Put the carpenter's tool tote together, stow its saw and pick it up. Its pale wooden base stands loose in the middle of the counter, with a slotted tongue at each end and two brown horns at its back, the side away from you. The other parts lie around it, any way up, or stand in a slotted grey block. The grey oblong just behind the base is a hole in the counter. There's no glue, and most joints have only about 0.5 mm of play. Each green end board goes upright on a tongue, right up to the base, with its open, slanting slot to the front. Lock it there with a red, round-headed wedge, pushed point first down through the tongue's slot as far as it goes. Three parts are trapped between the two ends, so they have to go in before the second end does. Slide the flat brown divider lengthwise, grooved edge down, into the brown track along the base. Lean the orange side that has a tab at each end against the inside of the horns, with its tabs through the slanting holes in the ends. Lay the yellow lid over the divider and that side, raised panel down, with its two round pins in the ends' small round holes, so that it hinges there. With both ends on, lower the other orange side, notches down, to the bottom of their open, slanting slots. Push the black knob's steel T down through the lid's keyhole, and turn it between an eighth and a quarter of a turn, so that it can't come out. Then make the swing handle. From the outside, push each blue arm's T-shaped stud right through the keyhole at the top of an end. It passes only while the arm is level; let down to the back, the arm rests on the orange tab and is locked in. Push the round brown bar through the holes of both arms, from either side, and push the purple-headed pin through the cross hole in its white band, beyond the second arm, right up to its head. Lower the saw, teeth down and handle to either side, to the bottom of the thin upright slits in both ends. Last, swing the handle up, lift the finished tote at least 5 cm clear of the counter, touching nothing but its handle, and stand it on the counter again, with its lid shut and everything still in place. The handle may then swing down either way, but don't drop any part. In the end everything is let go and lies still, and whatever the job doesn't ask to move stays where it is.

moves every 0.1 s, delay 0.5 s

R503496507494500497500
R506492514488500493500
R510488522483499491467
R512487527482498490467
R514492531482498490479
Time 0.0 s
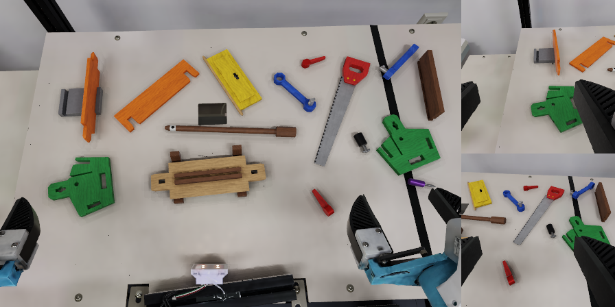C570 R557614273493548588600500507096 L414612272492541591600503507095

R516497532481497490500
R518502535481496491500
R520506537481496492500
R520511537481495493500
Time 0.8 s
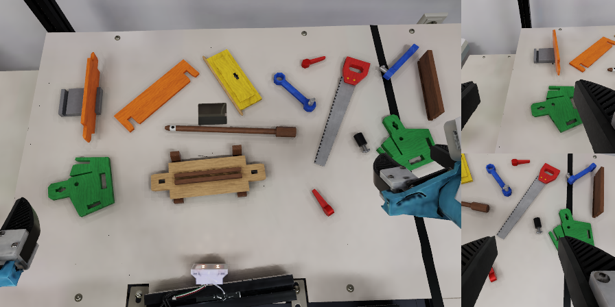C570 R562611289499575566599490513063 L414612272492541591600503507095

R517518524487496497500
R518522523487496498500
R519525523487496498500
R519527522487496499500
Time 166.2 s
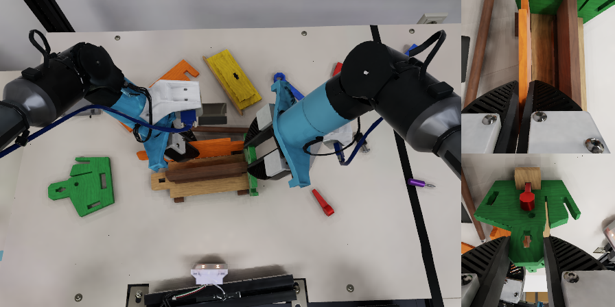C570 R506632294450586491511496401032 L482648303553584489512480403007

L505502501
L507501501
L507501501
L508501501
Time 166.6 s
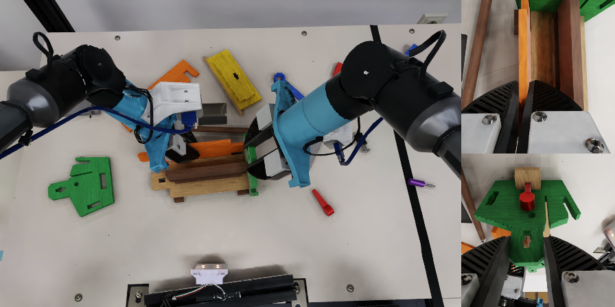C570 R506632294450586491511496401032 L482650302553584488512479403007

L511501500
L512501500
L515501500
L517502501
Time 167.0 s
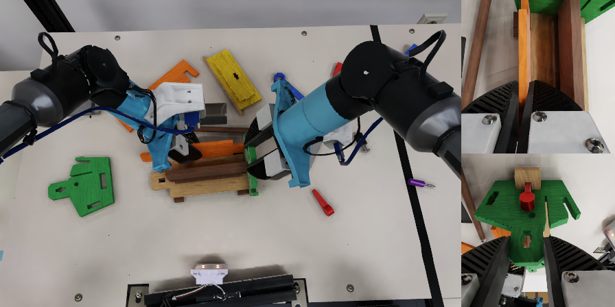C570 R506632294450586491511496401032 L483650302553584488512479403007

L518502500
L520502501
L500500500500500500495
L500500500
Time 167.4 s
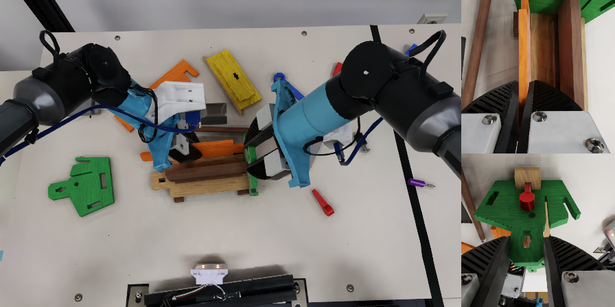C570 R506632294450586491511496401032 L483650303552585488512479403007

L495500499
L495500499
L495500499
L499501499
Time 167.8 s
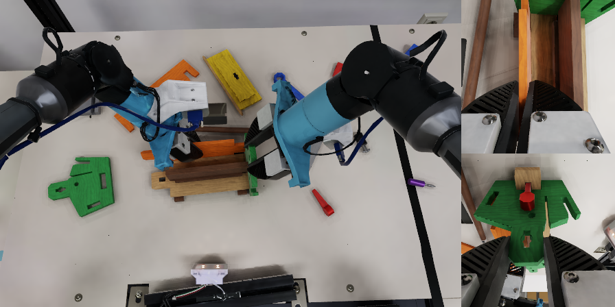C570 R506632294450586491510496401032 L485650303551585488512479403007

L503501499
L506501500
L508501501499500499494
L507502501
L509502501
L511502501
L510502501
L508502501
L506502501
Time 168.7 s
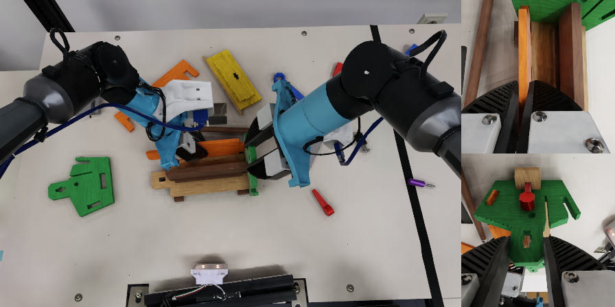C570 R506632294450586491510496401032 L486650303552585487512478403007

L505502501
L505502501
L504502501
L504502500
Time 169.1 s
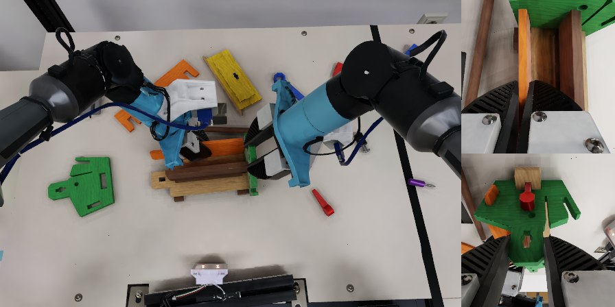C570 R506632294450586491510496401032 L488650303552584487511478403007

L502502500
L502501500
L502501500
R500500499500499500516 L502501500500499500514
R500500499500499500516 L502501499500500500510
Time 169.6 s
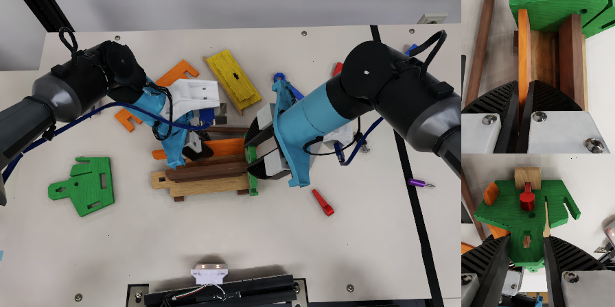C570 R506632294450586491510496401032 L489650303552584487511478403007

R500500499500499500514 L501501499500500500508
R501496501 L498499500
R501494503 L497498500
R501494503 L497498500
R500495503 L497498500
R500495503 L498498500
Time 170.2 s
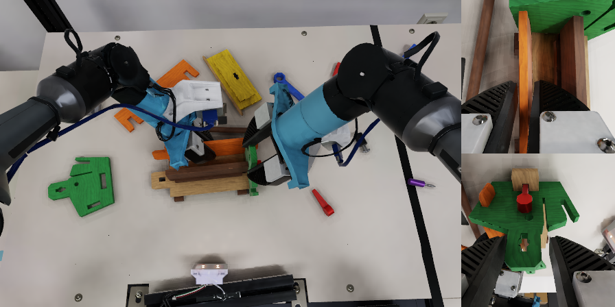C570 R506634293451586489512495401046 L490651304552584487511478403017

R500495503 L499498499
R506485503 L493488500
R513475503 L488479501
R516473502502502500500 L487475503
R516477499503502500500 L487477504
R525488503507498497500 L491486502
R535496509510494494500 L494494501
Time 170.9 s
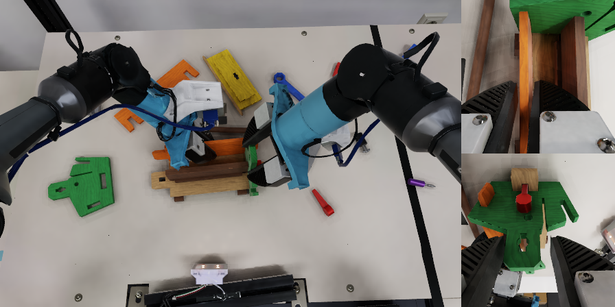C570 R506633293451586490512496401047 L490651304552584487511478403017

R535502509509492493500 L496498500
R533507510510488492500 L497499500
R531510510511485491500 L497499500
R528511513513482490540 L497499500
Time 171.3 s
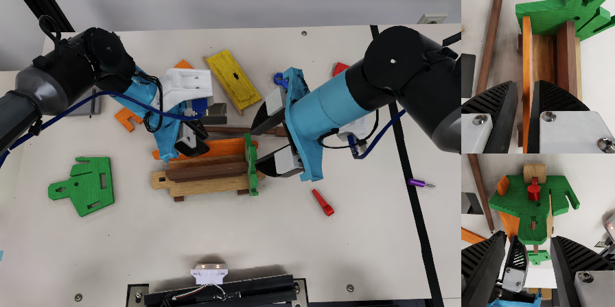C570 R509625295449586496509501400047 L487644305554583487512477403017

R526513517514481489540 L498499500
R522514519513481489530
R520514522513481489511
R518515522513480489500
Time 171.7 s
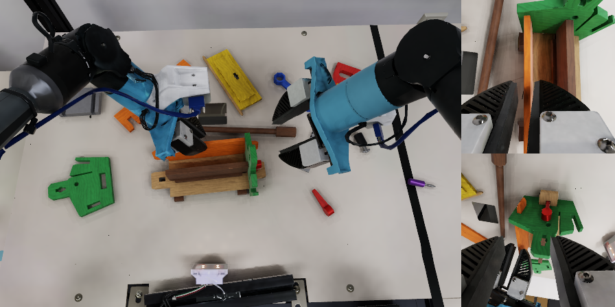C570 R519624300454589503517512402047 L486643305554583487512477403017

R516515522513480489500
R514514523512480489500
R512514523512480489500
R510513523512479489500
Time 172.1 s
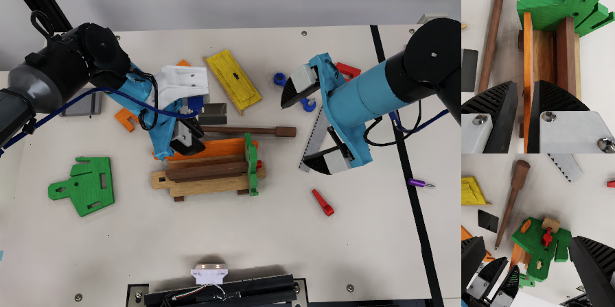C570 R526627304461592507537523410088 L485643305553584487512478403017

R508513522512479489500
R506513523511478489500
R503512523511478488500
R501512523511478488500
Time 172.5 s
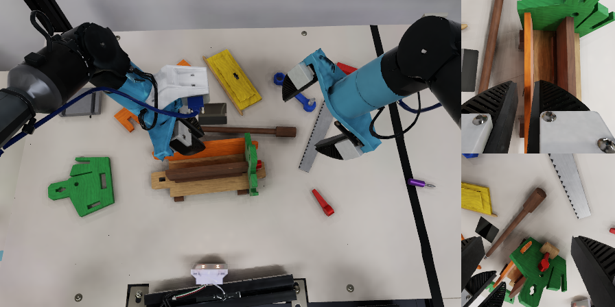C570 R530631310468594513557530424090 L485643305553584487512478403017

R499511522511478489500
R497511523511478489500
R495511523511478489500
R493510523511478489500
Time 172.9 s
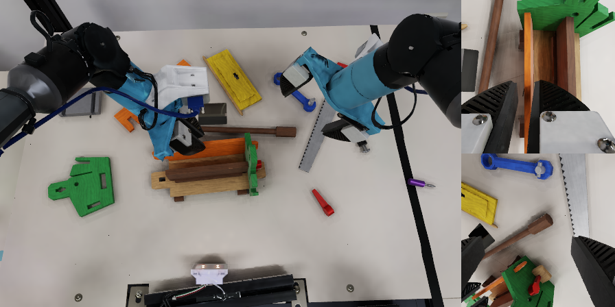C570 R532634317473595519575533442090 L485643305553584487512478403017

R491510523511477489500
R489510523511477489500
R486509523511477489500
R483509523511478489500
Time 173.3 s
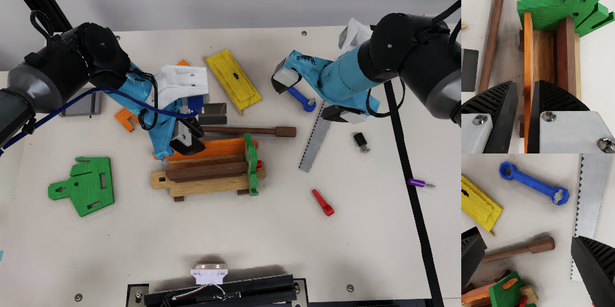C570 R531636323478594524588530464090 L485643305553584487512478403017

R481509523511478489500
R477510523511478490500
R474510523511477490500
R469511522511477491500
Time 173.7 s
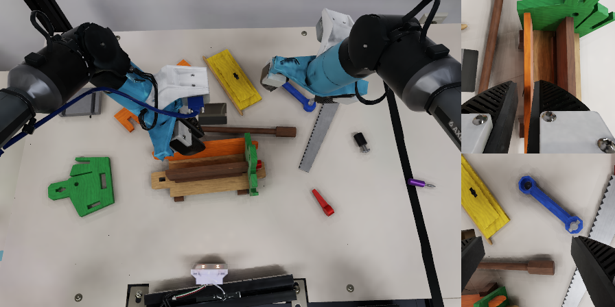C570 R528639330480593530597524489090 L485643305553584487512478403017

R468511519511479491500
R474509515509484493500
R478508511507488495500
R481507509505490497500
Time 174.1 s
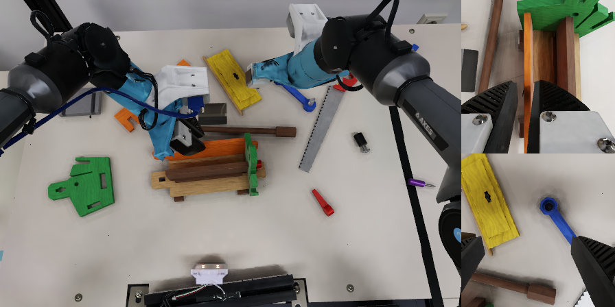C570 R521641337481591536598515514090 L485643305553584487512478403017

R482507508505492497500
R483507507504493497500
R485506506504494498500
R488505506503495498500
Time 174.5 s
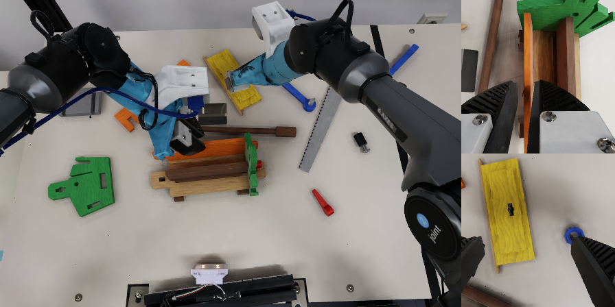C570 R512644341480589541594506534090 L485643305553584487512478403017

R490505506503495498500
R491505505503495498500
R491505505503495498500
R492505505503495498500
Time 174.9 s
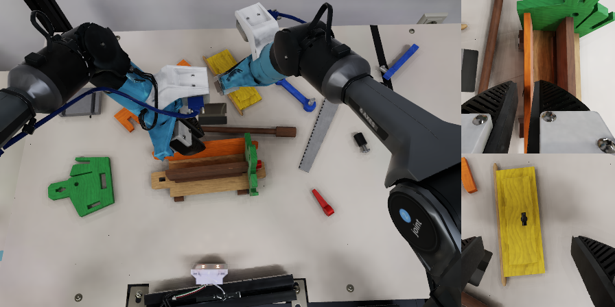C570 R506646343478588543591503541090 L485643305553584487512478403017

R494504504502496498500
R496503503502497498500
R497503503
R498503503
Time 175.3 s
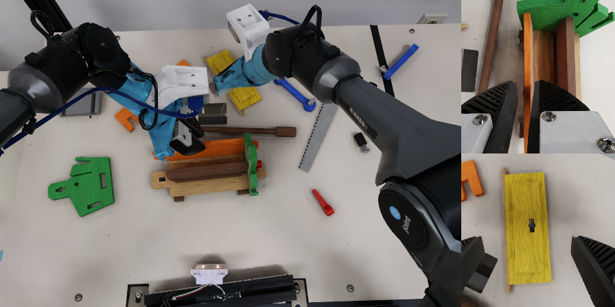C570 R503647344477587543590502544090 L485643305553584487512478403017

R499503503
R499502503
R499502502
R499501502
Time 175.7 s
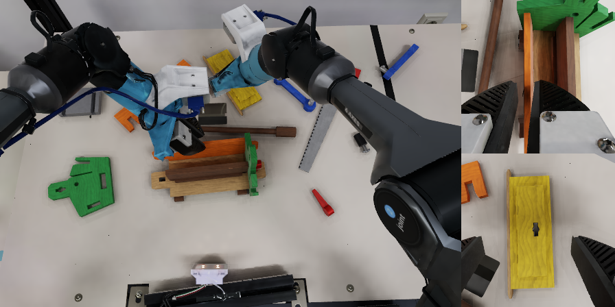C570 R502647344476587544589501546090 L485643305553584487512478403017

hold
hold
hold
hold
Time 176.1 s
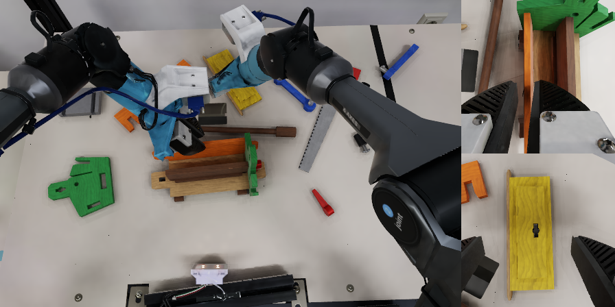C570 R502647345477587544588500547090 L485643305553584487512478403017

R498508503499500500493
R496514505499499500493
R497513504499499500495
R497513504
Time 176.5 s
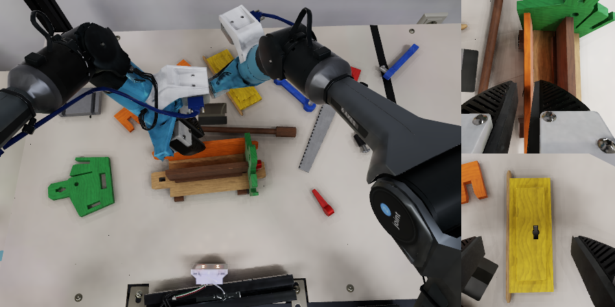C570 R502648345477587544588499548090 L485643305553584487512478403017

R497510505
R496509506
R496508505
R497507504
R497507503
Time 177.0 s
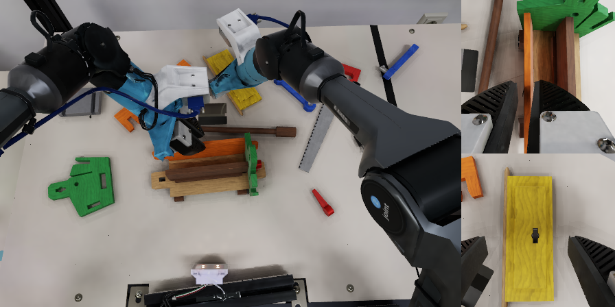C570 R501651346477587544587498549083 L485643305553584487512478403017

R496507503
R497506503
R497504501
R498504499
